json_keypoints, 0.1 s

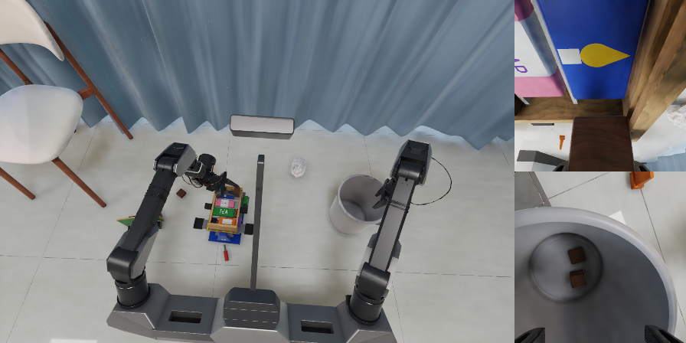R 336 -491 286, -9 26 -96, -90 39 19, 65. L 386 93 194, -4 -83 -56, 100 -5 0, 36. Camera -122 -13 1284, 49 1 -87, 6 -100 2
{"right": {"points": [346.9, -522.6, 401.3, 374.1, -507.8, 277.7, 297.3, -474.5, 294.3]}, "left": {"points": [390.8, 191.9, 261.8, 414.1, 91.4, 194.3, 357.6, 94.4, 194.0]}}

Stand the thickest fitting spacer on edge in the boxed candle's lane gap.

{"right": {"points": [346.9, -522.5, 401.3, 374.1, -507.8, 277.8, 297.2, -474.5, 294.3]}, "left": {"points": [391.3, 191.7, 254.6, 396.1, 92.3, 186.8, 376.1, 93.5, 186.7]}}
